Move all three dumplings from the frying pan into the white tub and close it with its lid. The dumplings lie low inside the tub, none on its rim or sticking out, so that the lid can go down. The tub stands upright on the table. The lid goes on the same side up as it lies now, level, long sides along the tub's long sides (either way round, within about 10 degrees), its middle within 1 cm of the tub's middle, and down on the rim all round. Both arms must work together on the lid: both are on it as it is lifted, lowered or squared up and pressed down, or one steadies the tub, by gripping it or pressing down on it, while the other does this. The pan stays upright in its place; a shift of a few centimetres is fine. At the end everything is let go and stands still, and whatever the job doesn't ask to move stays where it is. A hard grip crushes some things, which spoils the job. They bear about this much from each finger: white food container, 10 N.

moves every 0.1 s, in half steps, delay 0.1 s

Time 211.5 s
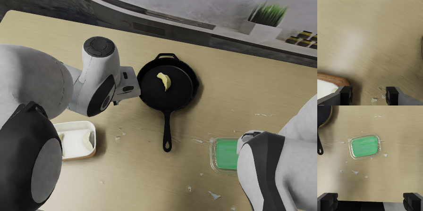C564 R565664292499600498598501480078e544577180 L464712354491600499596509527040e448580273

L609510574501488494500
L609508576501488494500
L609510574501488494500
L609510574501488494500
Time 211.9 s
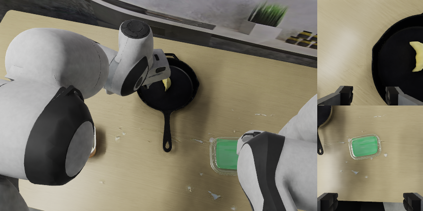C564 R565664292499600498598501480078e544577180 L487714368496600500594504534040e455588284

L595510567501490496500
L585508559499490496500
L554506541500494498500
L533504527500496498500
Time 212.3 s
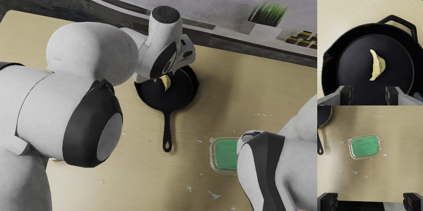C564 R565664292499600498598501480078e544577180 L506715380500600500591500541040e461597293

L509502512
L501502506
hold
hold
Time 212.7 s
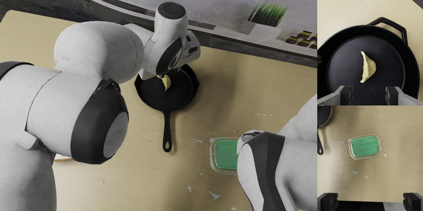C564 R565664292499600498598501480078e544577180 L509715382500600500591500542040e463600295

L495512507
L494522512
L492546518500502500500
L493564522
L495566515
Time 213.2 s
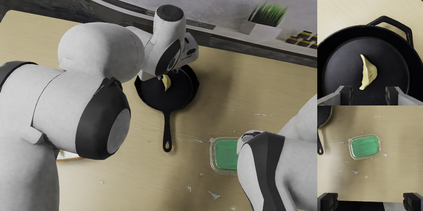C564 R565664292499600498598501480078e544577180 L508721384500600499591500542040e464603297

L498556509
L500532502
L499524504
L499514504502502502495
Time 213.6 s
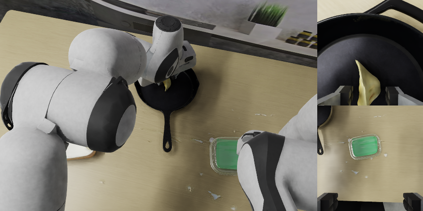C564 R565664292499600498598501480078e544577180 L508731385501600499591500542040e465610302

L499506504502502502495
L498500502502500500495
L498498500500500500495
L498500500500500500495
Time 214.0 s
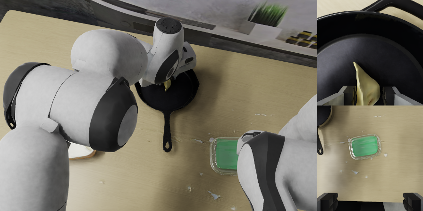C564 R565664292499600498598501480078e544577180 L508733386500600500591500541031e465611302

L498500500500500500495
L498500500500500500495
L498500500500500500495
L500486500500500500508
